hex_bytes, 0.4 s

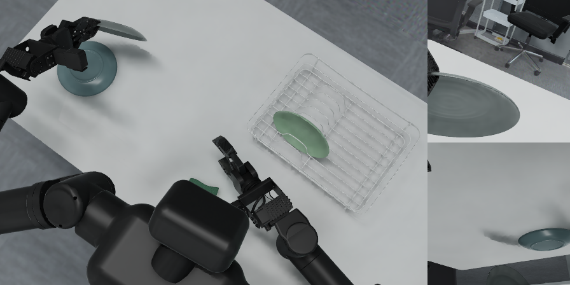R 12 1289 338, -50 46 73, -19 -88 43, 83. L -315 1185 647, 52 51 68, 4 79 -62, 3. Camera 1433, 0 96 26, 100 0 0

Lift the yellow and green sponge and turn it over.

8B86327099B6889B1C39F63394576A9437EC999FFF
